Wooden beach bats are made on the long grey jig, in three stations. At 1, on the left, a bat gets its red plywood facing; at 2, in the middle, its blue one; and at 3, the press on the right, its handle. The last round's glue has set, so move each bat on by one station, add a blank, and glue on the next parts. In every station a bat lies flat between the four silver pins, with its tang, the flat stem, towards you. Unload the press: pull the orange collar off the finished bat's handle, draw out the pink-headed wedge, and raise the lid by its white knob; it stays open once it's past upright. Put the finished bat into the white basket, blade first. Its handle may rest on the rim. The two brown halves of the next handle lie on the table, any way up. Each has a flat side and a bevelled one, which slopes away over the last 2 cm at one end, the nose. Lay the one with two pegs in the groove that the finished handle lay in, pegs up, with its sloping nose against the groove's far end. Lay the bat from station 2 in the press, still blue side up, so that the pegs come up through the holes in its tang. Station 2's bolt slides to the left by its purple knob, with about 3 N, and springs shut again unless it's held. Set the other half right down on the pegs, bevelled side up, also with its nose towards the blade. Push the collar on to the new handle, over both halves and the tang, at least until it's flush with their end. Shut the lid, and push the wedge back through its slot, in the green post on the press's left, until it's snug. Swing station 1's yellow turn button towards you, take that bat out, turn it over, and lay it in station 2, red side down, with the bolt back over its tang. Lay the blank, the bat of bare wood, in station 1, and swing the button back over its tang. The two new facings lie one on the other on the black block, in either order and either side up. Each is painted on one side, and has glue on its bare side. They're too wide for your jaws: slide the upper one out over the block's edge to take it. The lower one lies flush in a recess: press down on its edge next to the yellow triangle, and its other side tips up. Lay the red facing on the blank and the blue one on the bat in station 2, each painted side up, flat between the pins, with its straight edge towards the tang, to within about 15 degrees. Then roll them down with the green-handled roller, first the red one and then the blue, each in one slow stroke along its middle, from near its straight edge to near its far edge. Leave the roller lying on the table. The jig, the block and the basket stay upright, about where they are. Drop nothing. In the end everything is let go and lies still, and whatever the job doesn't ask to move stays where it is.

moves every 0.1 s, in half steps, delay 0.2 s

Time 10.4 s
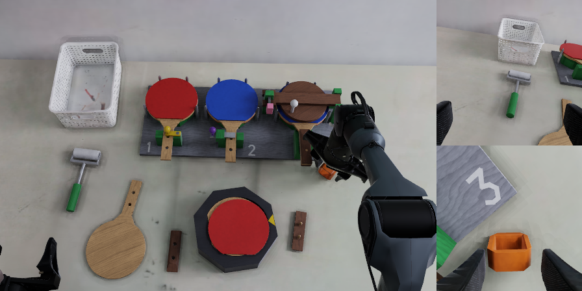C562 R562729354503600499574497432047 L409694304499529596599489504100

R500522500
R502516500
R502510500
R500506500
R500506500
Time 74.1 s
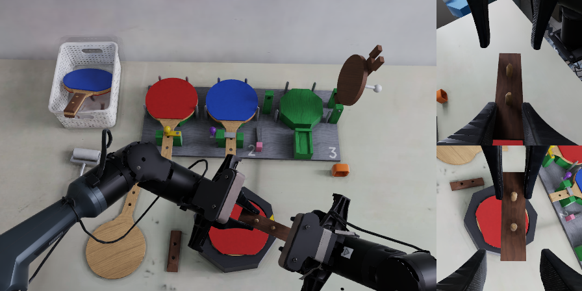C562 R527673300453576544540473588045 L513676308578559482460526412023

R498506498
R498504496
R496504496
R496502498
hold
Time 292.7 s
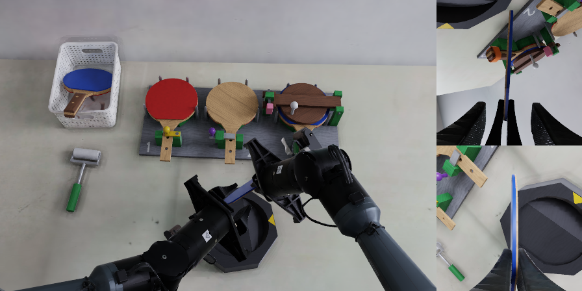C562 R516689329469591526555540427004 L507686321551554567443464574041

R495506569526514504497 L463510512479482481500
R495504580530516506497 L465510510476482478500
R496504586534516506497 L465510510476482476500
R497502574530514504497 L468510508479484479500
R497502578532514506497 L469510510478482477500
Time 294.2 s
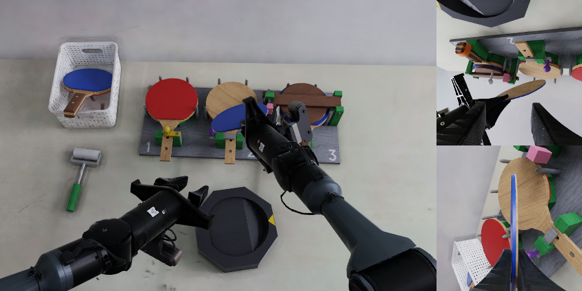C562 R512696369470560574530580448004 L487688328549559564414519547041

R494506559529498518497 L472510504482484477500
R496510556529494520497 L472512506480480475500
R498508560534492522497 L468512506478478471500
R500516556532490522497 L460516509474472466500
R501524546527490518497 L458516509472470464500
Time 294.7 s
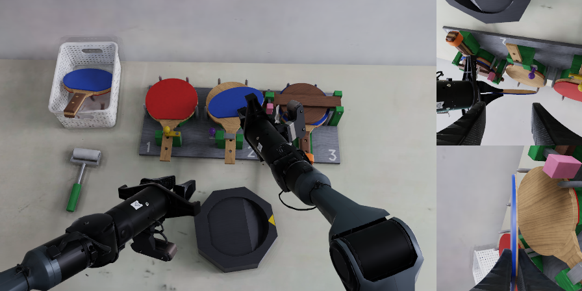C562 R511703380464543583520590462004 L481690331549560563413537532041

R500508528519492511497 L458518509473470462500
R499490516515496507497 L460518509473470462500
R499476508510498503497 L460518509473470462500
R499472508510498503497 L460516509475468462500
R501476508510498501497 L460516509475468462500
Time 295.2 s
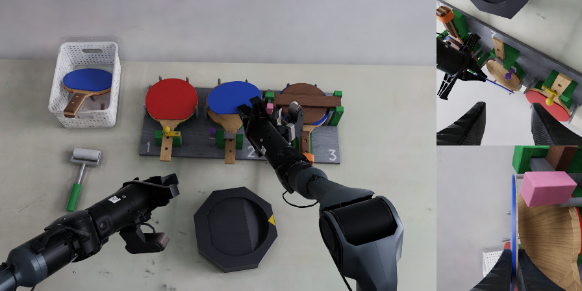C562 R511710386458532585513595471004 L472693333549560564419559506041

R501476508510498501497 L460518507475468462500
R500480506508500501497 L462518507477468459500
R500488504 L462518507477468459500
R500494502 L462518507479468459500
R500496502 L462520507479466459500
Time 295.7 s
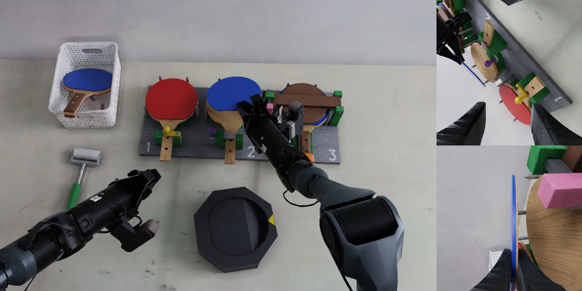C562 R511708387457528586512596475004 L464697336548558565437575480041

L462522505479466459500
L460524507479466459500
L460526507477466461500
L460528505477466461500
L462528503479464461500
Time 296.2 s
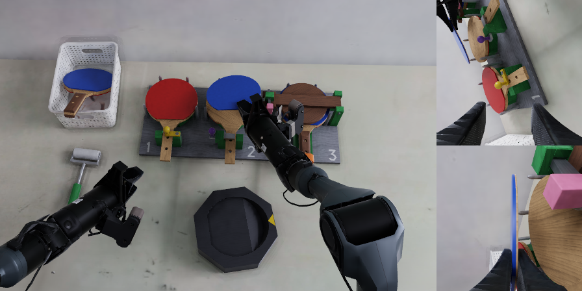C562 R511707387457527586513596476004 L456700337547555569463583458041

L462528503479464459500
L460528503481464459500
L458528503481462459500
L460528501481462461500
L460528501481462461500
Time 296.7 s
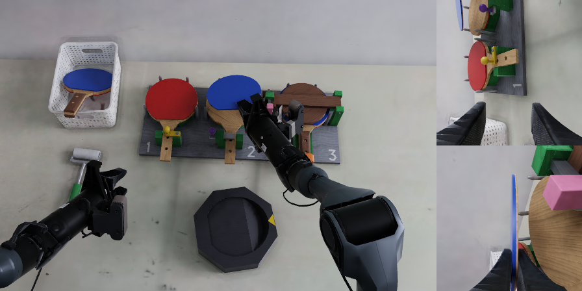C562 R511707387457527586512596476004 L448705339543554573495582443041

L458528501481462461500
L458528501481462461500
L458528501483462461500
L458530499483462461500
L458530497483462461500
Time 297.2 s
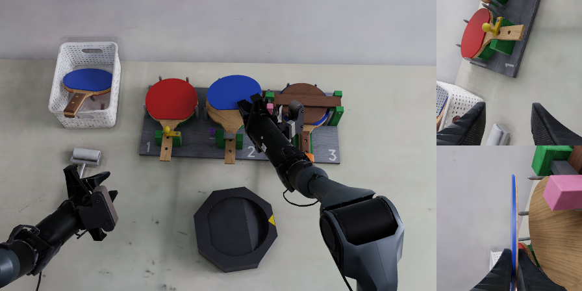C562 R511707387457527586512596476004 L441709339537553576528572436041

L458528497483462461500
L460528497483462461500
L460528497483460461500
L460530495484460463500
L458530495486460463500
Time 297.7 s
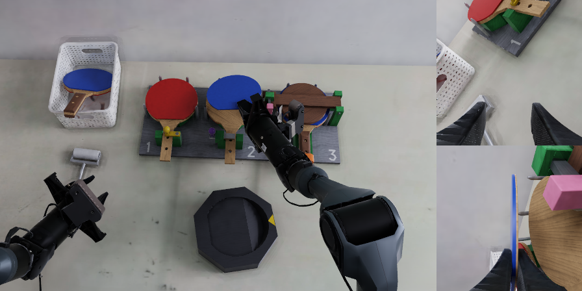C562 R511707387457527586512596476004 L433715340531554578558555440041

L457530493486460463500
L457530493486460463500
L459528491486460463500
L459530491488460463500
L461528491488462465500
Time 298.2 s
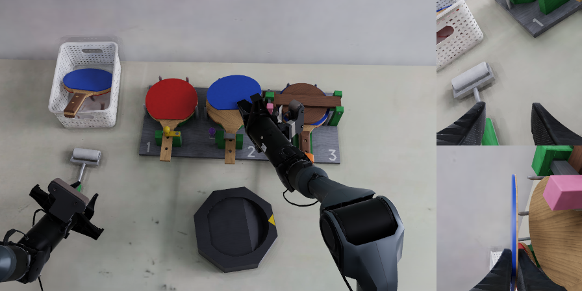C562 R511707387457527586512596476004 L425720339523556579582533453041

L465524490490466469500
L471520490492470472500
L481514491495480482500
L483512491497482486500
L483512491497484486500
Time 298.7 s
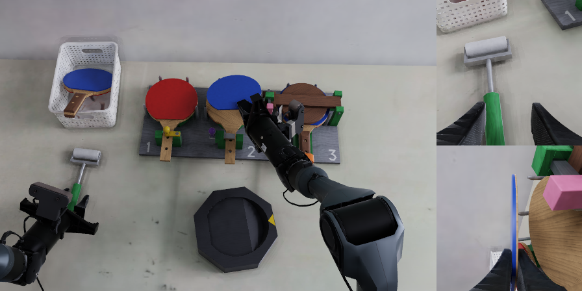C562 R511707387457527586512596476004 L419725339517559579594513470041

L479514491495482484500
L479514491495480484500
L481514489495482484500
L487510491497486488500
L491506491499490492500
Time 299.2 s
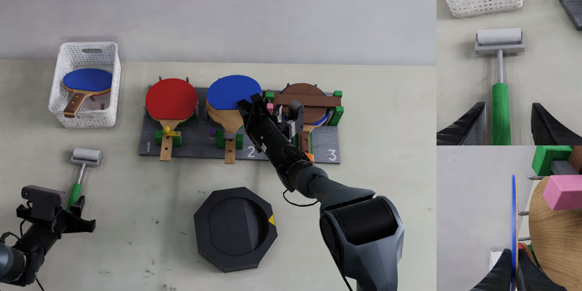C562 R511707387457527586512596476004 L416727338514560579598504480041

L495504492500494494500
L495502492
L495502492
L497502492
L500502494
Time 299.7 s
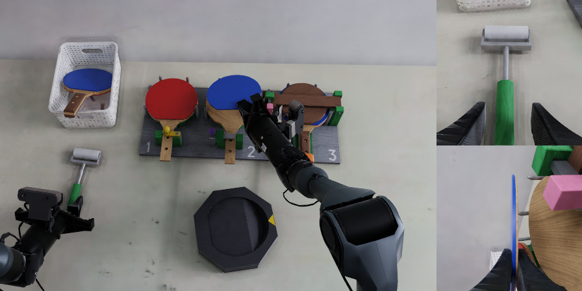C562 R511707387457527586512596476004 L415728338512560579599500484041

hold
hold
hold
hold
R500508500
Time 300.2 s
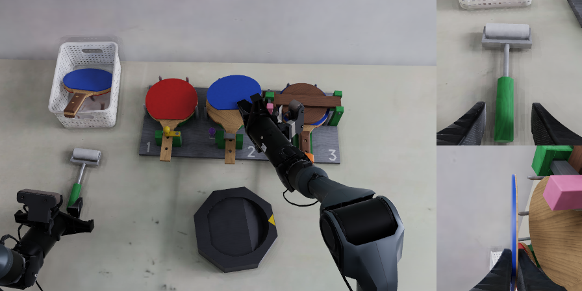C562 R511707387457527586512596476004 L415728337512560579599499485041

R500518502
R500516500
R500522502
R500524502498498500497
R500526502
R500526500
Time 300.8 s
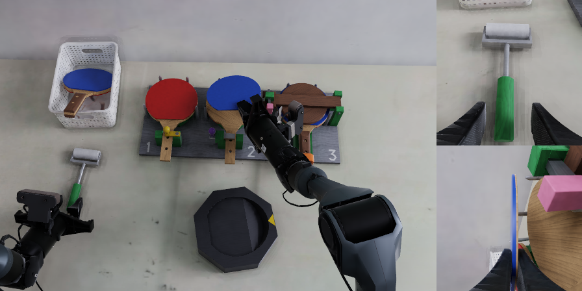C562 R511709388457527586512596476004 L415728337512560579599499486041

R500526502
R502526502
R502520502
R502514500
R504510500
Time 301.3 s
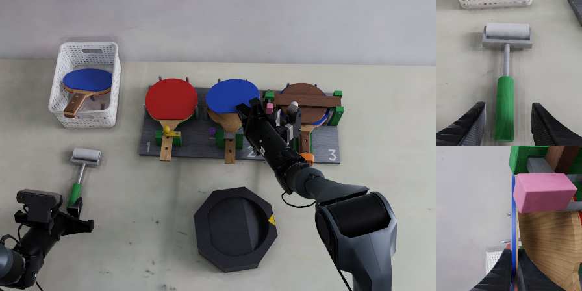C562 R510712388457527586512596476004 L415728337512560579599499486041

R504508500
R502508500
R504510500
R504508500
R504506502
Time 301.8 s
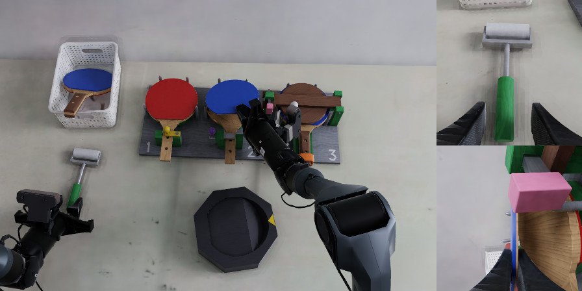C562 R510713388456527586512596476004 L415728337512560579599499486041

hold
hold
hold
hold
hold
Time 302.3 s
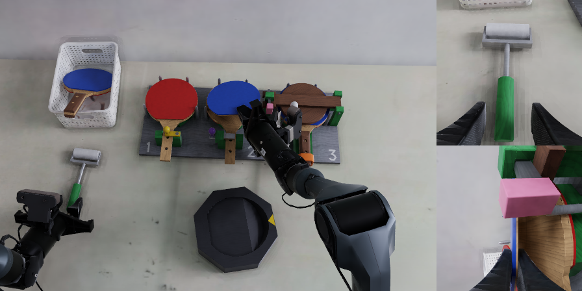C562 R511714388457527586512596475004 L415728337512560579599499486041

R494498504
R493500509
R491500511
R492502507
R494506502
R494506502
R494506502
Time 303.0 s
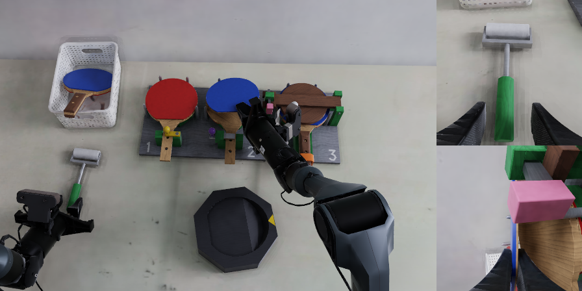C562 R511713389457526586511597477004 L415728337512560579599499486041

R494504502
R494506502
R494506502
R494506502
R494506502
R494506502
R494506502
R494506502
R494504502
R494506502 L498508506
R494506502 L497514512500500502500
R494506502 L495516516
R494506502 L495508520504500504500
R494506502 L497504520506502504500
R494506502 L499506520506502504500
R494506502 L501508520506502502500
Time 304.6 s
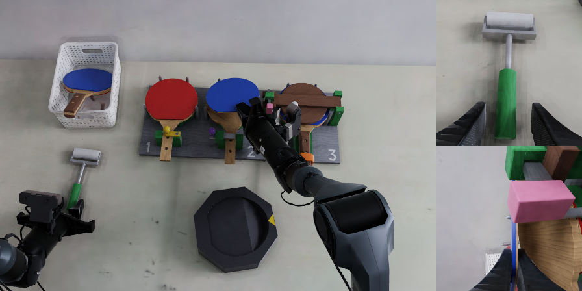C562 R511713389457526586511597477004 L414732337512562578599498487041

R494504502 L501508520506502502500
R494506502 L501504518506502502500
R494506502 L501498516504502504500
R494506502 L501494514
R494506502 L501494512
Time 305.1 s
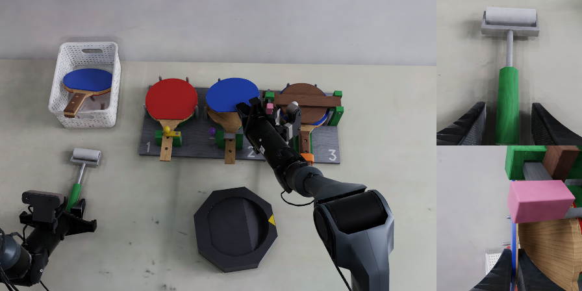C562 R511713389457526586511597477004 L414735339512561578599498486041

R494504502 L501494510
R494506502 L503494510
R494506502 L503496508
R494506502 L502498506
R494506502 L502498502
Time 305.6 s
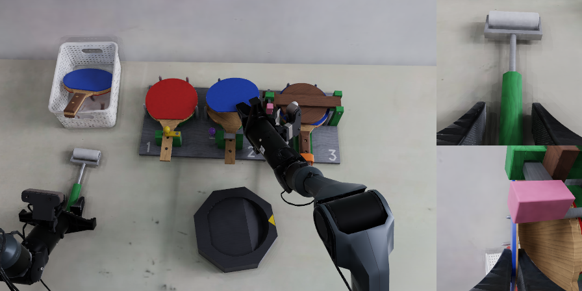C562 R511713389457526586511597477004 L414734340511560579599499487041

R494506502
R494506502
R494506502
R494506502
R494506502
R494506502
R494504502
R494506502496498498540 L500500500500500500460
R494506502496498498540 L500500500500500500460
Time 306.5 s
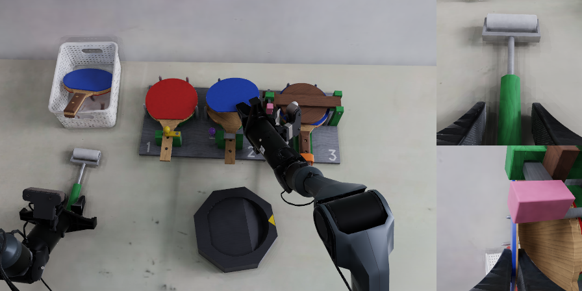C562 R511713389457526586511597477004 L414734341511560579599500486041

R496506500496500498535 L500500500500500500472
R498508496496500500516 L500500500500500500483
R498508496 L500500500500500500483
R500506496 L500500500500500500483
R500504498
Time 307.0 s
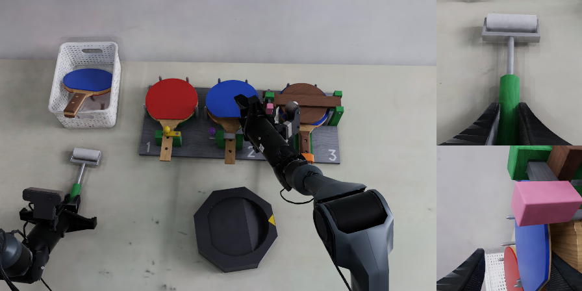C562 R510713390456527586513596476048 L414734341511560579599500486018

hold
R507502485
R514502473
R518496465 L506476500
R520482465 L512450499498502498490
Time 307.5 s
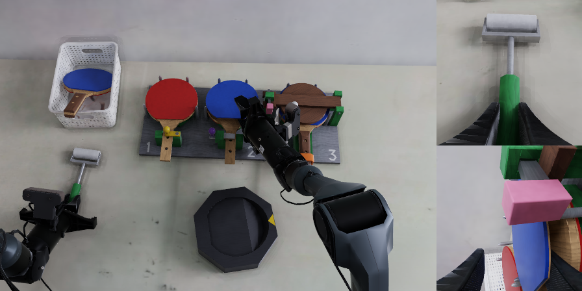C562 R510715389456528585512596474048 L414734341511560579599500486018

R524468462502502496500 L528432498494502496490
R528454462501502492500 L540428495490504495490
R520458475504502494500 L534452498492504497490
R528462468497502484500 L536454504490502495490
R535466454490504477500 L547448509488502495490
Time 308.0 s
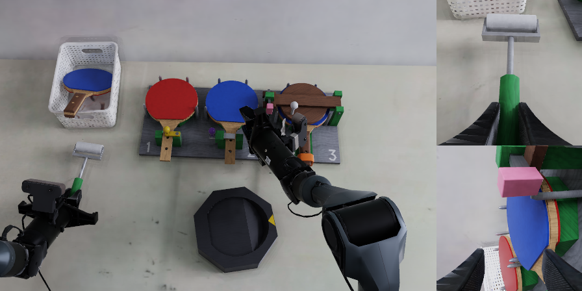C562 R513712381457530585513595473048 L418724340513562577599500483018

R533472458491504479500 L539452511490500495490
R537476451490502475500 L540452521488500495490
R540480441488502471500 L544452529486500497490
R538484443488502471500 L542454531486500497490
R540482439486502469500 L547454537486500501490
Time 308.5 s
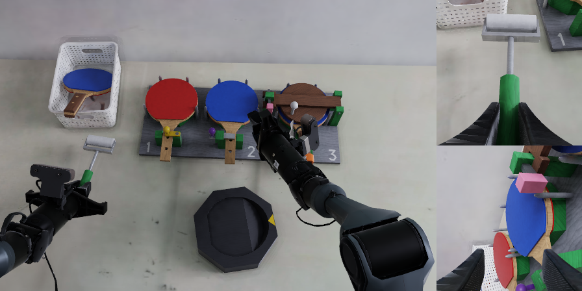C562 R518706374461539584523592468048 L425716341515568572598497482018

R542482435486500469500 L549454543482496499490
R540482437486500471500 L547458541484496501490
R542484433486500471500 L551466539482496503490
R545482429484500471500 L553470539480496505490
R544484431484500471500 L551474537482496505490
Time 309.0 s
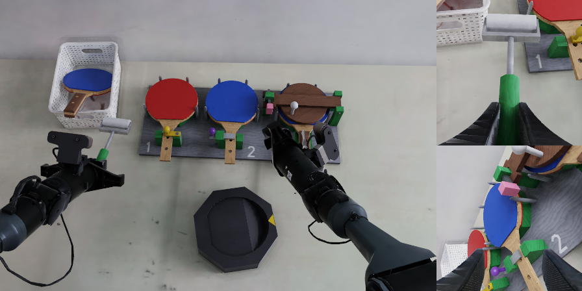C562 R526702362471554579540582459048 L435706349515575565598495483018

R545484429484500471500 L550474533482494505490
R547484427484498471500 L552476529482492505490
R549484425484498471500 L552478527482492505490
R551484422484498469500 L552480525484492505490
R551484422484496469500 L552482523484492507490
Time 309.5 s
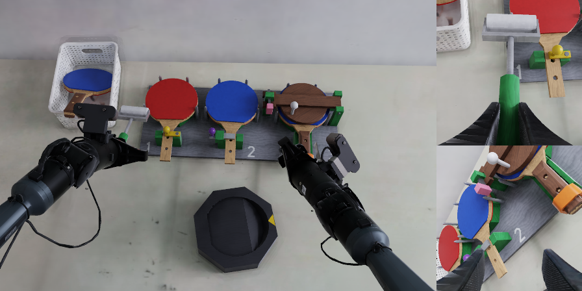C562 R536698347484567572555567450048 L447699356511583554599496486018

R553486422482496469500 L551484521484492507490
R553486420482494469500 L549488519484492507490
R551486422482494471500 L543492517486492507490
R545488429484496475500 L537496516486492505490
R536492441487498481500 L529500512488494505490
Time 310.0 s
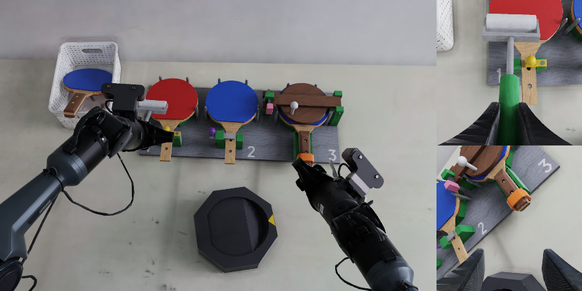C562 R546694332496577564568549445048 L459695361506589545600498490018

R522496462491498489500 L529508510490494503490
R513500481495498492500 L529516510490494503490
R505500492500496494500 L527518508492496503490
R504500494 L516522505494496500490
R504500496 L508520503
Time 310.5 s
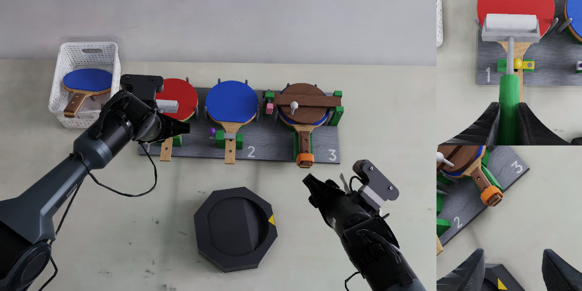C562 R551692324503581559572539442048 L465695363502592539600501493018

R504500496 L504520506
R504500498 L502520506
L504522506
L504526504498498500490
L502522504
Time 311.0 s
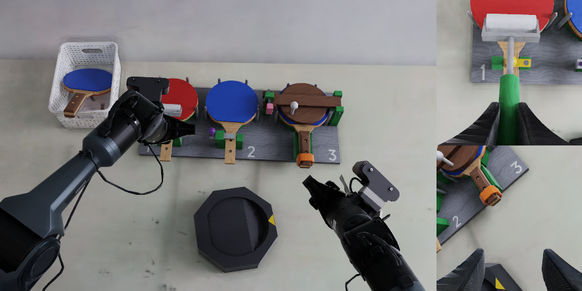C562 R551692323503581559573538443048 L467699363501593536600501494018

L502516504
L500510504
L500506504
L500506504
L500506504
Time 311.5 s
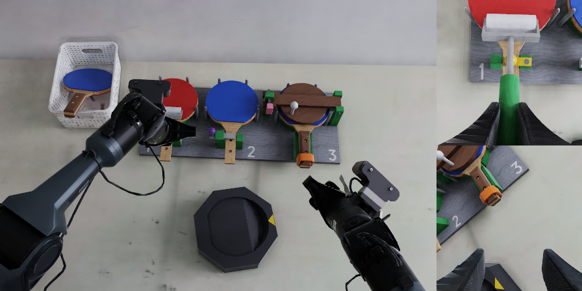C562 R551692323503581559573538444048 L467701363501594535600501494018

L500506504
L500504504
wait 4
L500510502
L500518504502500498490
L500520504
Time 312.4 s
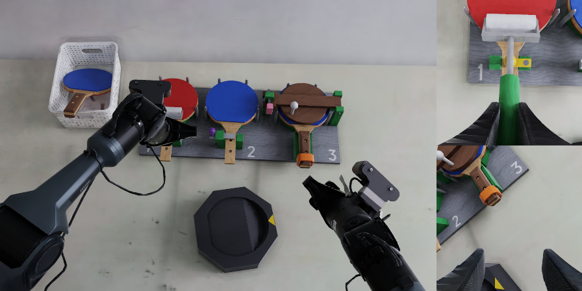C562 R551692323503581559573538444048 L467702363501594535600501495018

L498518502
L498512502
L498510500
L498508506
L497508512502500502490
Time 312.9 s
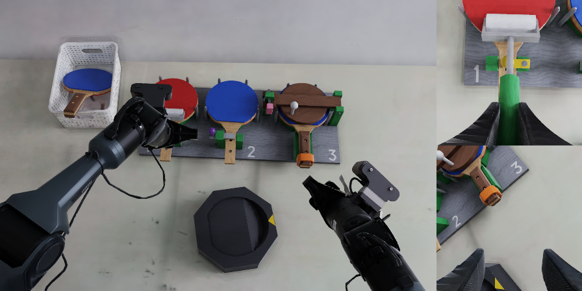C562 R551692323503581559573538444048 L468705364503593536600500494018

L495508516
L495510522504500502490
L496508524
L496510524504500502490
L493510522
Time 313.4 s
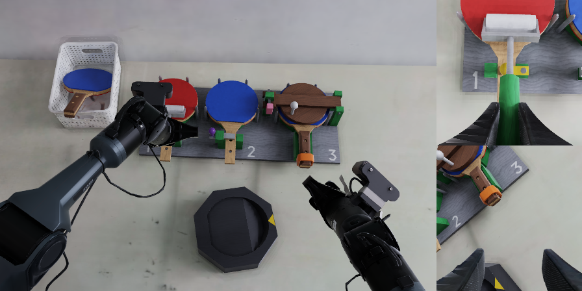C562 R551692323503581559573538444048 L468705366503592538600499494018

L493510522504500504490
L493510522
L494510524504500504490
L494508524
L494510524
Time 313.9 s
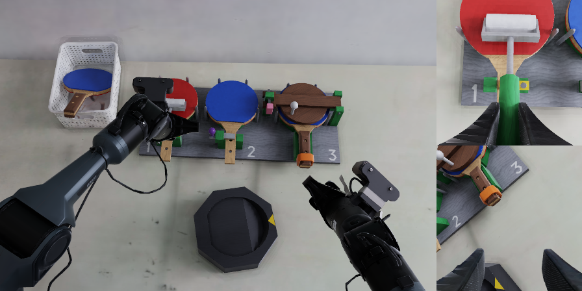C562 R551692323503581559573538444048 L469706370503591541600499494018

L494508524502498502490
L491510523
L491510523502500502490
L491510523
L491510523502502502490
